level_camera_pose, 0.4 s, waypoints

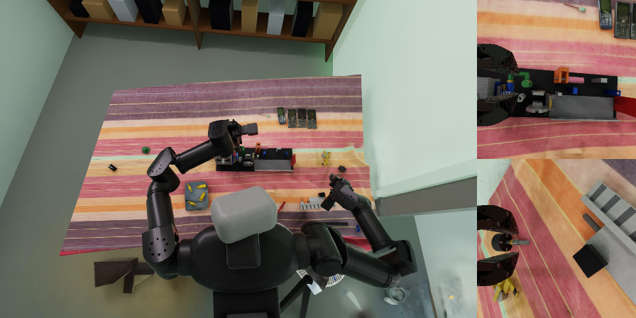R 521 1244 272, 32 86 41, -81 2 58, 29. L -6 1127 419, 26 97 1, 3 1 -100, 29. Camera 1286, -1 96 30, 100 2 0
R630811318532586541419502558029 L498782355526597501503501400029

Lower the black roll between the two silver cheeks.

R633818321531586541419501558028 L498782355526597502503501400030
